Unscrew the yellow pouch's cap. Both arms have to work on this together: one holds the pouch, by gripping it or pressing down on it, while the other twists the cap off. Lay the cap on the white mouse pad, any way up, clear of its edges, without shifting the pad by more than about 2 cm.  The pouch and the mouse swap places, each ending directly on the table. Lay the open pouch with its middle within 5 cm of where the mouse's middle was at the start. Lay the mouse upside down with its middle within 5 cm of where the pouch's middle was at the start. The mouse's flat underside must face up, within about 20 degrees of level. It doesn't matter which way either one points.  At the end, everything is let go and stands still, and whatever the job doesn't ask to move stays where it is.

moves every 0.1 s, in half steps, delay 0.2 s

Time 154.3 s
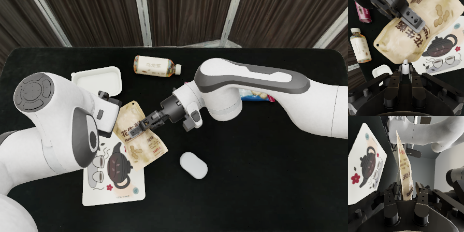C569 R469676306417513446498402478040e605612274 L449674318507597524471525408015e448556203

R502498501500500500473
R502500501500500500479
R500498500500500500479
R502500501504500499479 L500500500490500503490
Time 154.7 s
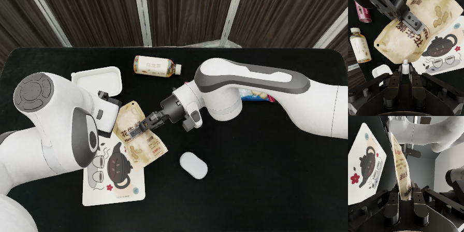C569 R469676306417513446498402478021e605612274 L449674318507597524471525407015e448556204

R501500503510500497490 L500500500481500506490
R501502503517502495490 L501500503469498508490
R501502504520502492490 L501502504464498510490
R499504502522502493490 L499504502462498512490
R501502503522502493490 L499502504464498512490
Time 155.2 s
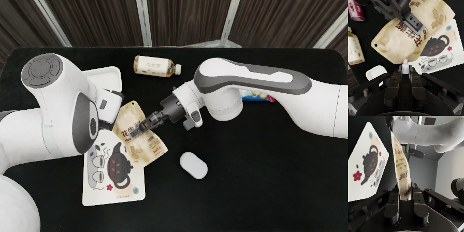C569 R469676306417518447497404471020e605609273 L449674318503600509471510405015e449555209

R501500503520502492490 L499502502464500510490
R502500501520502492490 L500504500464500510490
R501500503519502494490 L499504502464498512490
R499502502519502494490 L497504501464498512490
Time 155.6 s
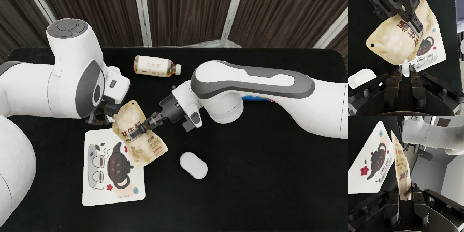C569 R469677306418530451492410458020e605604271 L449674318495599484472483406015e444554224

R501500503519500494490e490464486 L499504502462500512490
R501498503522500493490e488462485 L497504501462500510490
R501498503522502493490 L497504501464500512490
R501498503519502494490 L497504501464500512490
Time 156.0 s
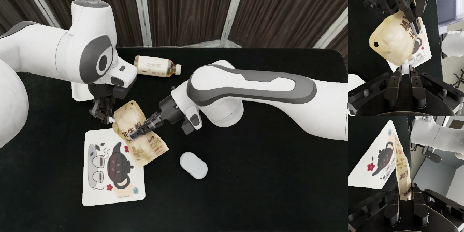C569 R470678306419540457488417446020e604599269 L449675318489590459476457413015e435557242

R503498503518502496490 L498506499464500512490
R502498505519500494490 L499506502464500510490
R500496506521502495490 L496506501464500510490
R501496504521502495490 L497506501462500512490
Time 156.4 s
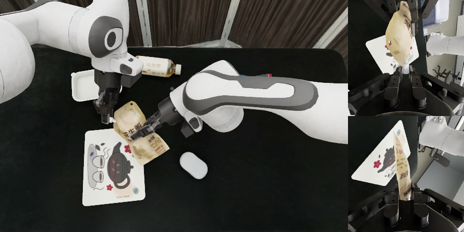C569 R470679306421548463485425435020e602593267 L449675318483576437481435427015e427566260

R502496507521502495490 L499506502462500512490
R502496507521502495490e487468483 L499508502464500512490
R505494504512500496490 L495506502480500508490
R508492501 L489504502493502502490
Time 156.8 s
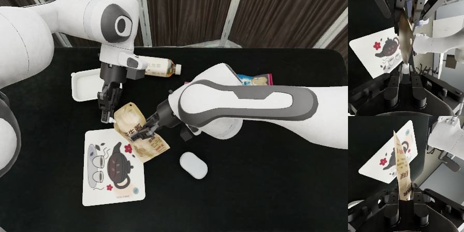C569 R470680307423556471481436425020e601589264 L449675317478555420487417446015e425578275

R515492499 L486504503
R516494497 L485506501
R514496497 L487508500
R512494496 L487508500
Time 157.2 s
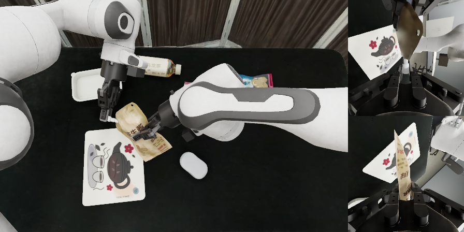C569 R472679307424559473480439423020e600586262 L447674318477550417488414451015e425583280

R513494494 L487506502
R508496495 L490506503
R503498497 L493506502
L497506501
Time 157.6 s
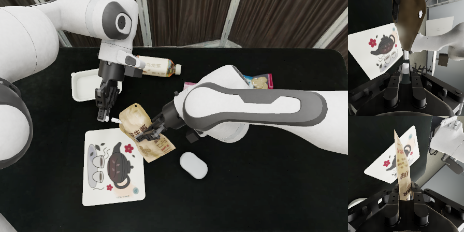C569 R475679306423558473480439424020e602586260 L446675318477550417488413451015e425583280

L496506499
L496506499
L496506499
L496506499
L496506499
L498506499
L499504502
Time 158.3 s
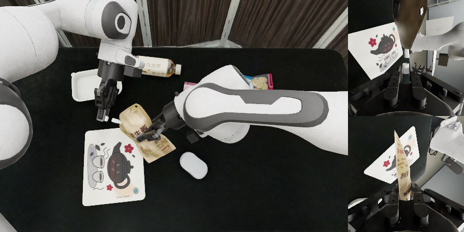C569 R474679306423558473481439423020e602586260 L445675319477550417488413451015e425583280

hold
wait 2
R513502498498504499490 L499510496507500498490
R527504497495508496490 L501518492514500497490
R550508492492514493490 L502530477526500492490
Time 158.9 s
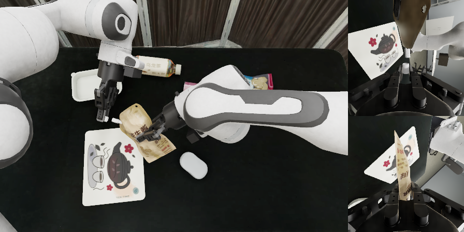C569 R475679306423558473480439423020e602585259 L445676319477551417488414451015e425582279

R562510488488516491490 L503534467533502491490
R569512485489516490490 L503542463538502488490
R569510485488516491490 L504544461536502490490
R567510486489518490490 L504546465536500488490
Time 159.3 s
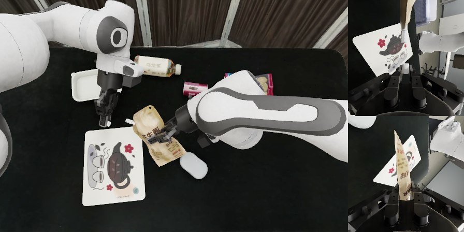C569 R485681304424561477469435430020e605582252 L446682316479567428483425436015e425573270

R565510485486518491490e496466445 L504544465536500488490
R566512488487518489490e490464445 L503542467538500488490
R566510488488516491490 L504542465538500490490
R566508488488516491490 L506544466536502490490
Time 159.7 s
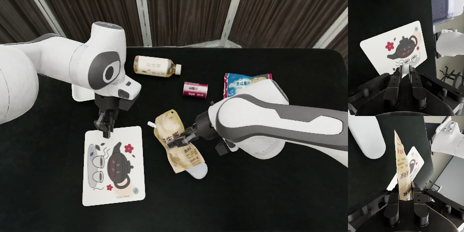C569 R500684302426565481456432441020e607576241 L447691310485584449477447419015e428562253

R567510486488518491490 L506546466536502488490
R568510488489518490490 L503544467536500488490
R564510487487516489490 L501542468538500488490
R565510485486516491490e472472460 L503542469536500490490
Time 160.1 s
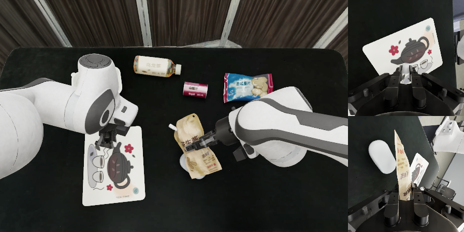C569 R514686299429568484444431454020e605571230 L448700304492596473472472408015e436556239

R568510488489516490490e469472463 L506542472533500491490
R568510488489518490490 L504540478522500493490
R566510488488518491490 L500536489512500496490
R568510488488516491490 L501534498
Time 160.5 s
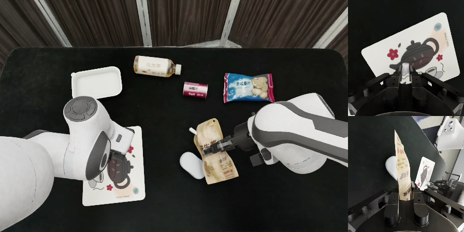C569 R528689296432573486434432469020e600566222 L448708299498600497470496405015e440555233

R568512488489514490490 L499532504
R563518491492510493490 L498526499
R561524490495508496490 L499518502
R561530490e490496516 L500508500
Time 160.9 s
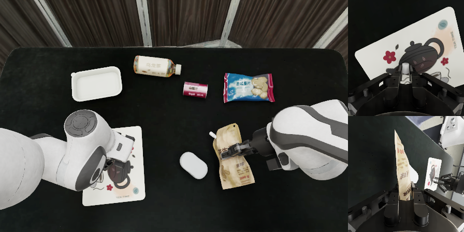C569 R542692294436576488426435483020e597563217 L449715298500600500470500405015e434557241

R558534491e494498521
R532520499
R523518502
R526518499
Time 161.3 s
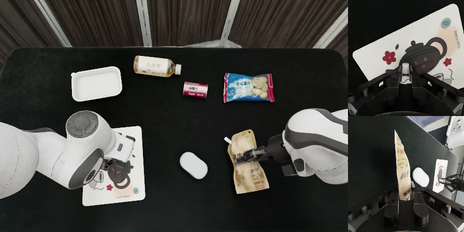C569 R554698291437577489425436486020e595562219 L449716298500600500470500405015e431558245

R536524496
R523514500
R508514503
R503518503
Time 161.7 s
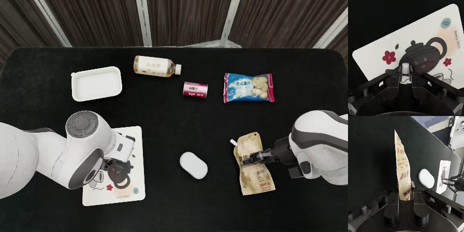C569 R560702290437577489425436486020e597563221 L448716298500600500470500405015e431558245

R506520502
R506516502
R505512504
R502514505
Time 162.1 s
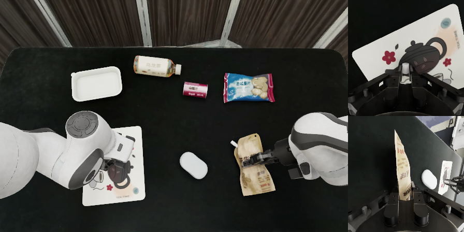C569 R560705290437576488425436486020e599565223 L448716298500600500470500404015e431558245

R499516504
R501514503
R501508503
R501502504e497500508
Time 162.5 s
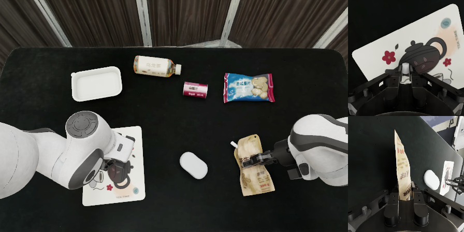C569 R561708290436576488425435486020e601567224 L448716298500600500470500404015e431558245

Re495498507
hold
R501500503500500500540 L500500500500500500527
R501500503500500500540 L500498500500500500527
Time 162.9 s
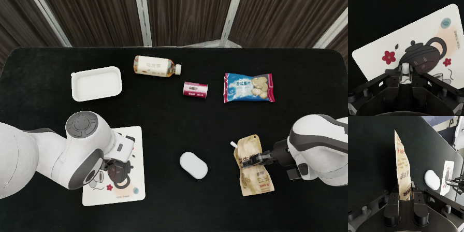C569 R561708290437576488425435486020e602567225 L448716298500600500470500404015e431558245

R504502501500498500540 L500498500500500500526
R506502502500498500540 L500498500500500500518
R514502503500500500540 L500490500500500500509
R520500503500500500540 L500482500
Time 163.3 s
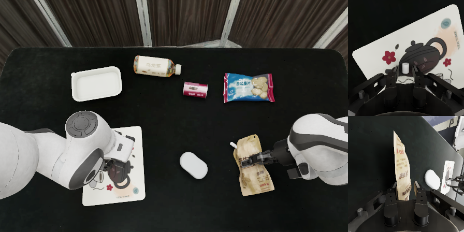C569 R561708291437576488425436486037e601567225 L448716298500600500471500404033e431558244

R523502502500498500531 L499456497
R523502502500498500523 L501436496
R522502504500500500515 L503420497e596486365
R521502506499500502506 L506412496e579494358
